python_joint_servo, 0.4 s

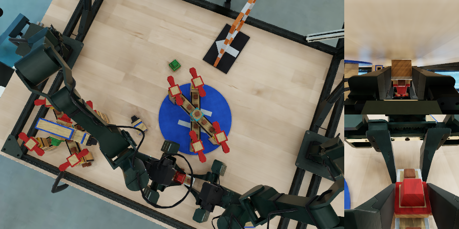R joints -29 135 81 20 -25 -17, 234 78 48, 1 87 -50, 100 -1 1, 31. L joints 51 118 41 36 41 31, 234 115 19, 0 -87 -50, 100 0 1, 31. Camera 158 31 766, -14 -7 -99, -38 93 -1
right.servo_j([-0.504, 2.349, 1.412, 0.350, -0.445, -0.290])
right.gripper.move(0.031)
left.servo_j([0.890, 2.059, 0.708, 0.627, 0.724, 0.539])
left.gripper.move(0.031)

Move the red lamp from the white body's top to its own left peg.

right.servo_j([-0.501, 2.321, 1.415, 0.339, -0.444, -0.287])
right.gripper.move(0.020)
left.servo_j([0.884, 2.057, 0.697, 0.624, 0.704, 0.528])
left.gripper.move(0.021)
